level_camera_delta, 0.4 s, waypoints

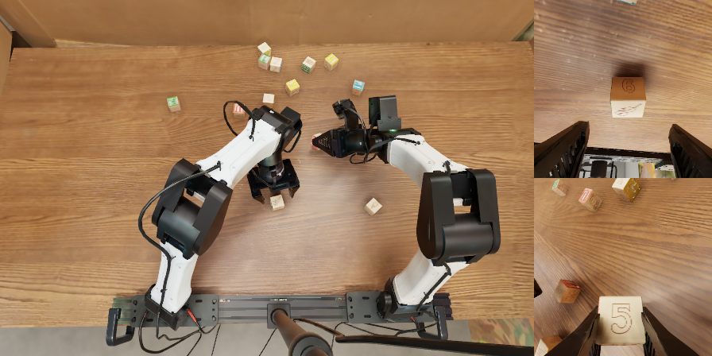R 141 821 384, -70 64 31, 70 54 47, 31. L 26 834 238, 13 92 -36, 96 -4 26, 63. Camera 893, 0 95 32, 100 0 0

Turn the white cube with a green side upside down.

R494519454561446495494 L501529496494501504501
